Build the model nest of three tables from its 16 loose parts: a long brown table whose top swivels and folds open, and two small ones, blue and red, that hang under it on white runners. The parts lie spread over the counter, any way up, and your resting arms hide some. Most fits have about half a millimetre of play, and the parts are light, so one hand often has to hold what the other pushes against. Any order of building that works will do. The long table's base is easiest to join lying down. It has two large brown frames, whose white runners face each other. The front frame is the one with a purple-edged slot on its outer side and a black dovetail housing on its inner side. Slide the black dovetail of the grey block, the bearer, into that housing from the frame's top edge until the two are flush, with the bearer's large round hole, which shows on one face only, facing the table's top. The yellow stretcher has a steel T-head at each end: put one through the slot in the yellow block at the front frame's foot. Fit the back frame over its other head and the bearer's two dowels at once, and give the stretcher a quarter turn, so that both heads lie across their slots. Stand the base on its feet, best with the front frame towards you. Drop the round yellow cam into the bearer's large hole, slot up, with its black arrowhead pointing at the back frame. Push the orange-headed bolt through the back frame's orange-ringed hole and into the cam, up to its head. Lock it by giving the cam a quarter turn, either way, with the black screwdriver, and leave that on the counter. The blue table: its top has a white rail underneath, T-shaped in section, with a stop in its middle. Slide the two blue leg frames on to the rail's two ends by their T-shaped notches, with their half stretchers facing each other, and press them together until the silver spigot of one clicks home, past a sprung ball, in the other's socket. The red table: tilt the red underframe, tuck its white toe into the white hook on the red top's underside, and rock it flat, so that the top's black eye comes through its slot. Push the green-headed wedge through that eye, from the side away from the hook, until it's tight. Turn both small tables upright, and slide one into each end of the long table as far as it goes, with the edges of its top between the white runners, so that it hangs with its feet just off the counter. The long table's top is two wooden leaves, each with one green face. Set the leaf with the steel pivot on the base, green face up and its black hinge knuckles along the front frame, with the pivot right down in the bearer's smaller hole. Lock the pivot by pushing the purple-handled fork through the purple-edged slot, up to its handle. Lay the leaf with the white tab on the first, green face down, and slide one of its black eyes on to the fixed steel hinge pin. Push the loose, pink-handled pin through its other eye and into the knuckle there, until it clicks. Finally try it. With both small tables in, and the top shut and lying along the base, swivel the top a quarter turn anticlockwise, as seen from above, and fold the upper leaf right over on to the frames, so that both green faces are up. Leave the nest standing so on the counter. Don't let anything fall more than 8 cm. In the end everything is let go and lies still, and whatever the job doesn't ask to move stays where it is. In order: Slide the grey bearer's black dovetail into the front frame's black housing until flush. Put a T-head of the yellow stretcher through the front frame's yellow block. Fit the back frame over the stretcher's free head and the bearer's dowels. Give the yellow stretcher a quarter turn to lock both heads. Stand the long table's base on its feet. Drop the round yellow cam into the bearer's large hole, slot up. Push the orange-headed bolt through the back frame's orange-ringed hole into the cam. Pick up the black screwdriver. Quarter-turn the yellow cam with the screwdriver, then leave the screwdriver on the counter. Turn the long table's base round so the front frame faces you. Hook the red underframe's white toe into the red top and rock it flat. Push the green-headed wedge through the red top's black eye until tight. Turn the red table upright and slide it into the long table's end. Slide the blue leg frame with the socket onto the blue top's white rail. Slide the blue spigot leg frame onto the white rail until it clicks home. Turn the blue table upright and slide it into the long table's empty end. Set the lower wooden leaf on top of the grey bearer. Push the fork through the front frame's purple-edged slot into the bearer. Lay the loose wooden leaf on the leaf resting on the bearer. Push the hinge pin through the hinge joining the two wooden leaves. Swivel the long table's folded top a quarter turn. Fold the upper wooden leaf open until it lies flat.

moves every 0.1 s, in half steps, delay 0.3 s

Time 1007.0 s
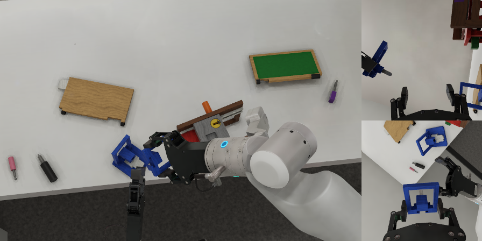C567 R497707316432569525540563434051e597694253 L486733321508463593508593536068e447705210

R523516490528480500490 L498496504481506466500e484496475
R519518490530478500490e529516464 L498496504481506466500e488496475
R519524490530478500490e525518462 L498498504481504466500
R515522489530480502490 L496498504481502468500
R515522489528484500490 L500496504482502470500
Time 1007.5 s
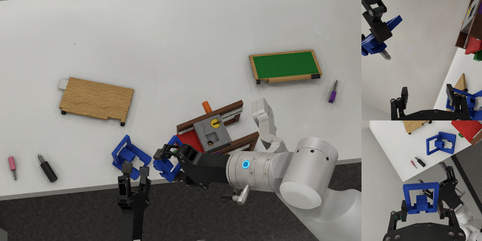C567 R501708313424560526549579463051e606697246 L485732322507477597539590518068e442703205

R513522489524486500490 L500496504484502475500
R509520491520488500490 L500498504488500481500
R509518493516490499490 L500498502489500483500
R507516493516490499490 L500500502487500483500
R506518495518490499490e511504483 L500500502487498483500
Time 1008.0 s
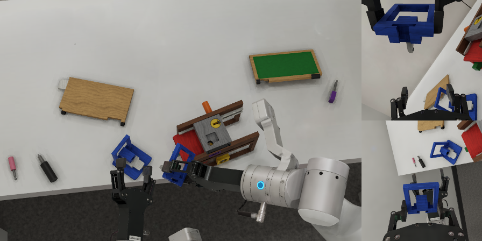C567 R504712311419551529552585493051e612699238 L484732323504492600561579504068e439701201

R504516494516492499490e509504485 L500500502491498485500
R502510496506496500490 L502500500495500492500
R502506498
hold
hold
